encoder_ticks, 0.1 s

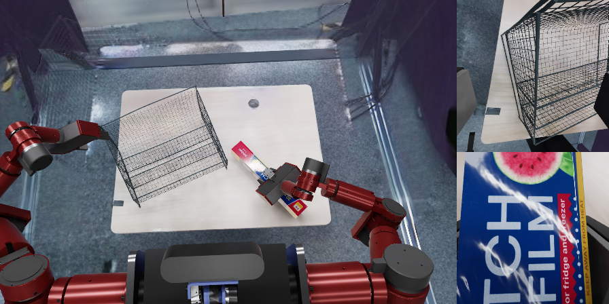R joints 141 -73 20 98 -148 75 30, 383 -179 52, 47 26 -84, 64 -76 12, 50. L joints -135 -46 131 -114 -64 88 -66, 469 388 251, 28 -33 -90, 19 -90 39, 77. Camera 6 -28 1291, 36 -1 -93, -4 -100 -1
3651,1220,2271,3158,360,2900,2387,50,515,1521,3541,746,1317,3048,1296,77

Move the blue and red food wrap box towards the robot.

3606,1304,2261,3279,366,2884,2348,43,515,1521,3541,746,1317,3048,1297,77
